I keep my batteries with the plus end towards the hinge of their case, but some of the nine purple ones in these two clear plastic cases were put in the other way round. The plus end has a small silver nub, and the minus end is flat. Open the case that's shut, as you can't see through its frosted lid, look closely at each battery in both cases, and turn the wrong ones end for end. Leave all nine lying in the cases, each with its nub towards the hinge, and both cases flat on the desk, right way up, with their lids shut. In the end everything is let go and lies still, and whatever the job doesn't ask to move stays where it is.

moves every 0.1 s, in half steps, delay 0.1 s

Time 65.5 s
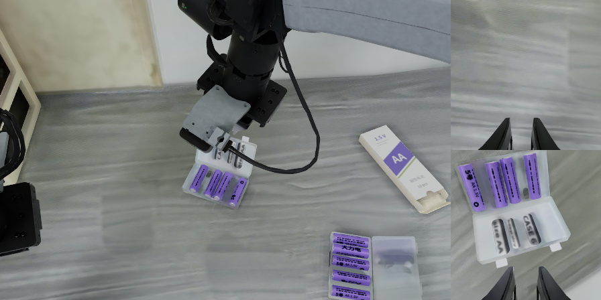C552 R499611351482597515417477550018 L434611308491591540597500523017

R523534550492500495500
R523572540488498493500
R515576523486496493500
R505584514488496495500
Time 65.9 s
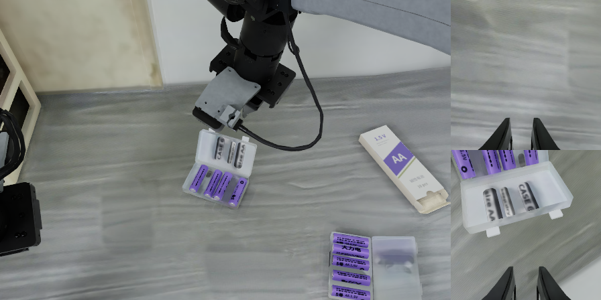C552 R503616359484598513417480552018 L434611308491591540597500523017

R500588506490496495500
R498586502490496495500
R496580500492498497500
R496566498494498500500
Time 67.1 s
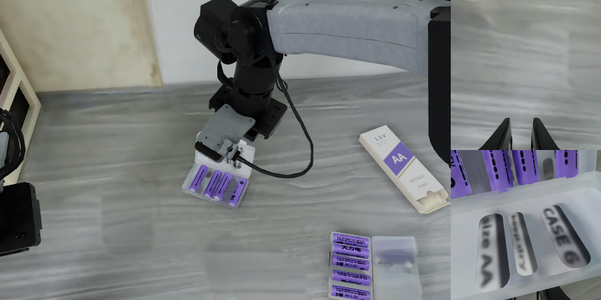C552 R501630356487599509415485551018 L434611308491591540597500523017

R484460443
R482468435
R483486427
R481498429
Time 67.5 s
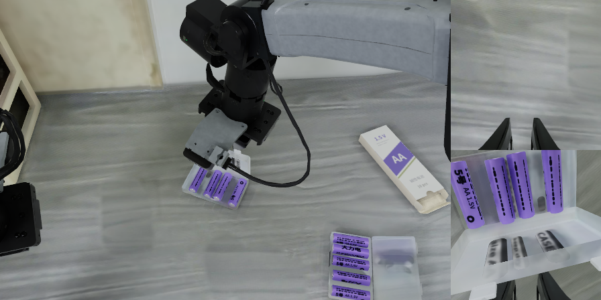C552 R497626348486599508415484550018 L434611308491591540597500523017

R482512437
R479514449502506502500
R482508467504506502500
R483506477506506504500
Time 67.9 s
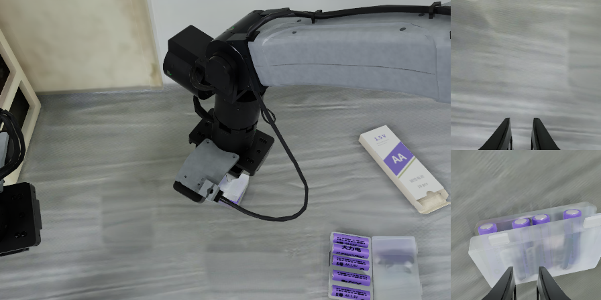C552 R495630338489599505414488550018 L434611308491591540597500523017

R485506485506506504500
R491506487504504504500
R491506491504504504500
R492506495504504504500
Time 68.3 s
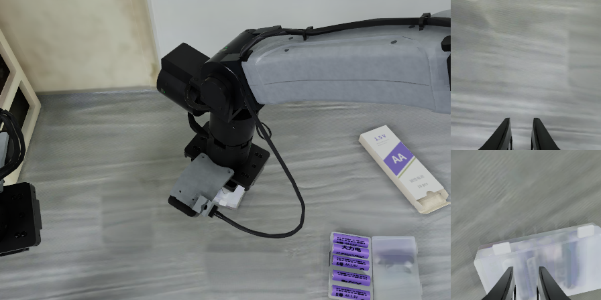C552 R494632336488599507415487551018 L434611308491591540597500523017

R494512494
R494512494
R494518494
R496524494
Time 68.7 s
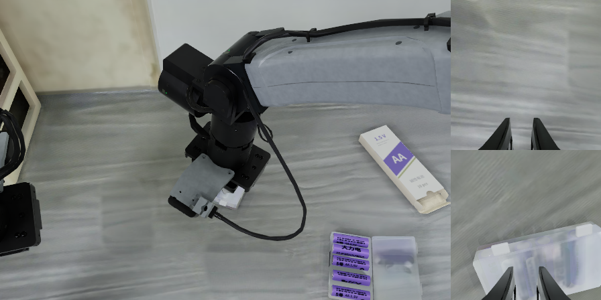C552 R494632336487599508416485552018 L434611308491591540597500523017

R497530492
R497530492
R496530494
R497530492
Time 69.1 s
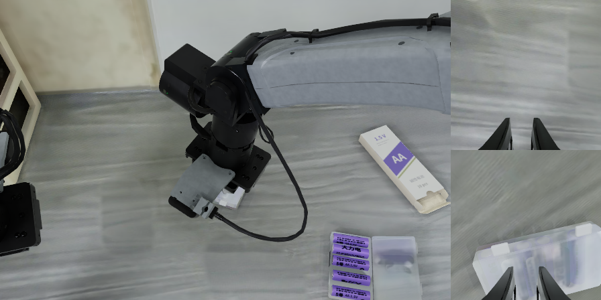C552 R494632336487599509416484552018 L434611308491591540597500523017

R497528492
R497530492
R497530492
R497530492
R497528492
R497528492
R497530492
R497530492
R497528492
R497528492
R497528492
R497494492
R497460492
R509430485498512498510
R524404477498522498509
R547422463496536496505
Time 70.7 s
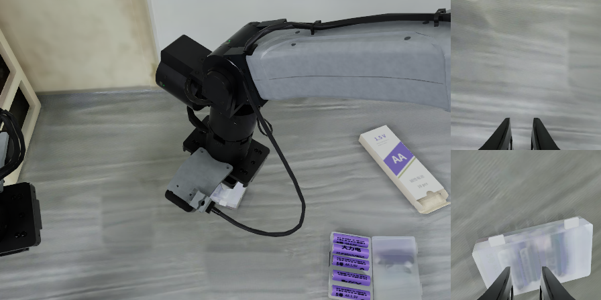C552 R494627336487599509418485555027 L434611308491591540597500523017

R561442456494546494500
R567470452494552494500
R574494449491556489500
R571502451491558491500
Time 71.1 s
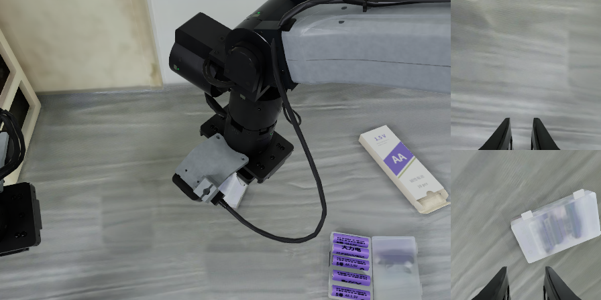C552 R504619330491599509431488572027 L434611308491591540597500523017

R565498454492558493500
R565494456494558496500
R563492456496560496500
R565492456494560496500
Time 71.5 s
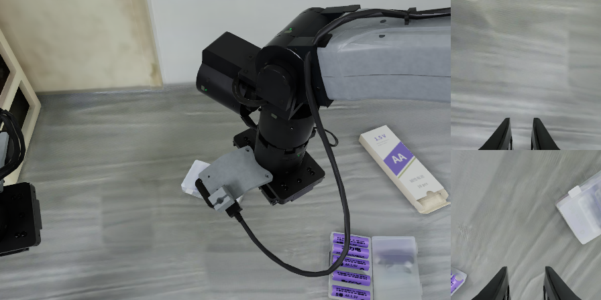C552 R514620323497600507453492588027 L434611308491591540597500523017

R565494458494560496500
R567496458494560498500
R569498456492560497500
R569498456492560497500
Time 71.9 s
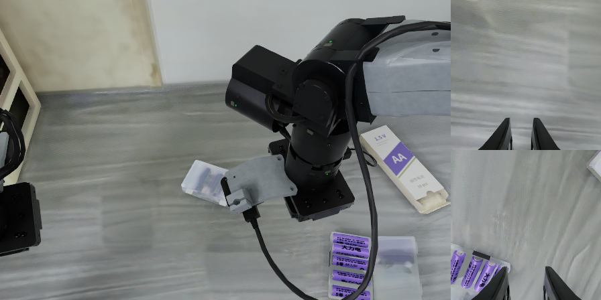C552 R523620316500600505478495597027 L434611308491591540597500523017

R567498458492560499500
R563504458492556499500
R559508460492550499500
R548510465492542501500
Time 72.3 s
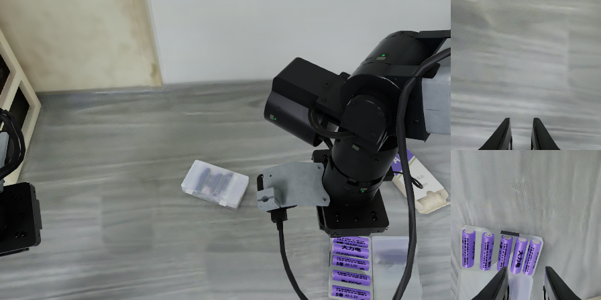C552 R533620311501600503503497600027 L434611308491591540597500523017

R536508472494532502500
R525512480494522502500
R519514483496514502500
R517518485496510502500
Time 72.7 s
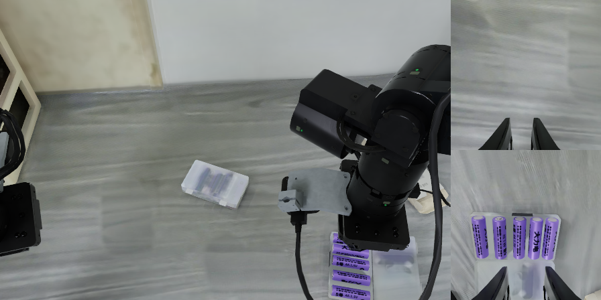C552 R538622308502600500515500599027 L434611308491591540597500523017

R513516489498506502500
R509512491500506504500
R507512492500506504500
R509512493500506504500
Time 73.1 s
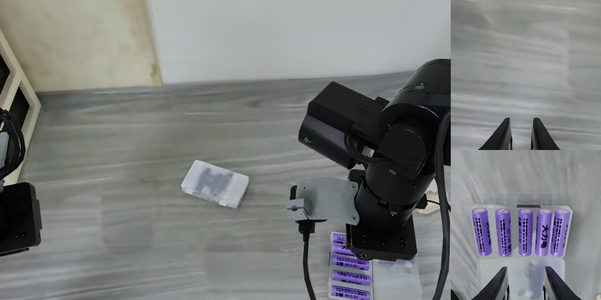C552 R541624306502600499517500599027 L434611308491591540597500523017

R506510494
R502506496
hold
hold
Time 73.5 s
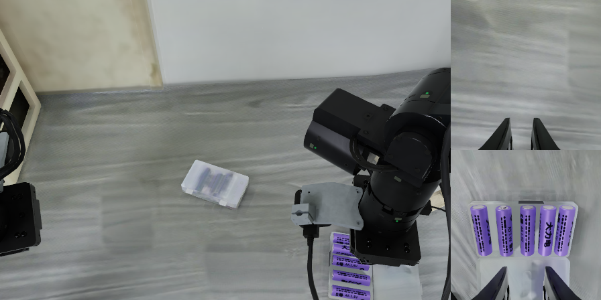C552 R541625306502600500517500599027 L434611308491591540597500523017

hold
hold
R488506493505502510500
R479510489509502517500
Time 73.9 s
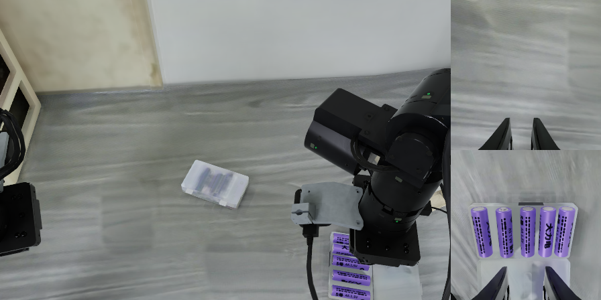C552 R541625305501600500519500598027 L434611308491591540597500523017

R479508491509502515500
R472506494511500517500
R470506498511500515500
R472508494511500515500
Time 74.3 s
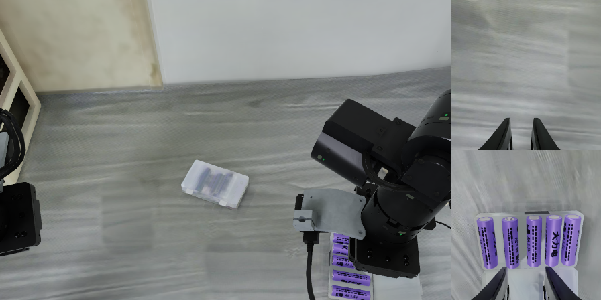C552 R539627304493600505520497598027 L434611308491591540597500523017

R474504496509500515500
R482508499505500508500
R488512501502500500500
R492516499498498496500
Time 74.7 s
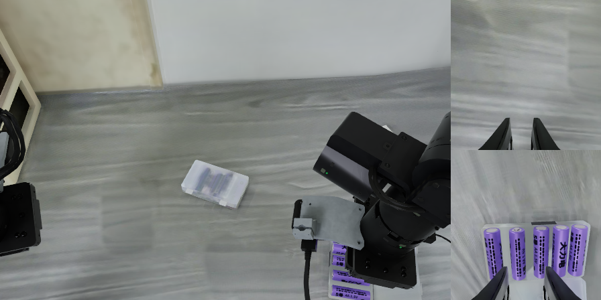C552 R538628303489599507520495598027 L434611308491591540597500523017

R494516498498498494500
R496512498
R496508500
R498506500
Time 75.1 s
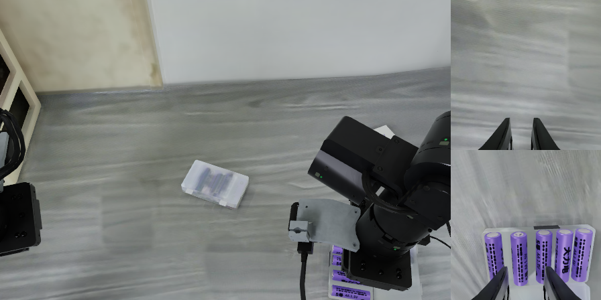C552 R537629303490599506520496598027 L434611308491591540597500523017

R498506500
R498506500
R498506500
R498506500
R498504502
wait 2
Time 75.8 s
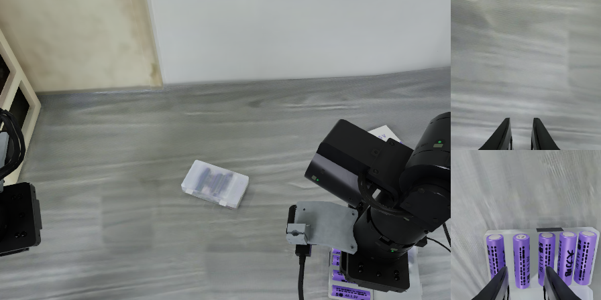C552 R537630302491599506520496598027 L434611308491591540597500523017

hold
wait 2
R500508502498500498495
R500514500496498496495
R504522498493498491495
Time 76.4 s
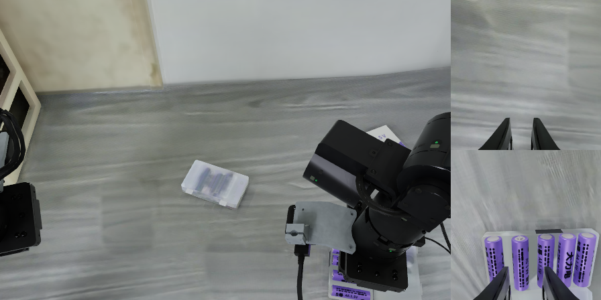C552 R537631302492600505520496598022 L434611308491591540597500523017

R506524496493500489500
R504516498494500494500
R504512498496500494500
R504512498496498496500
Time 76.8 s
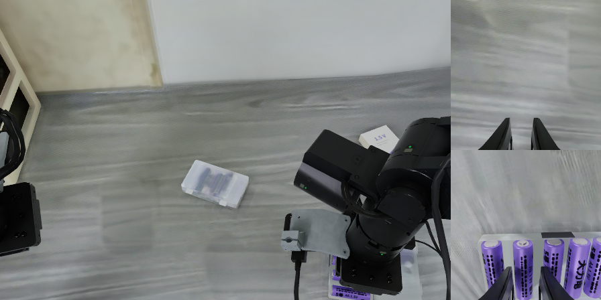C552 R538634302497600502519499598021 L434611308491591540597500523017

R506514496494498494500
R506512496494500494500
R508512497494500494500
R508512495494500494500
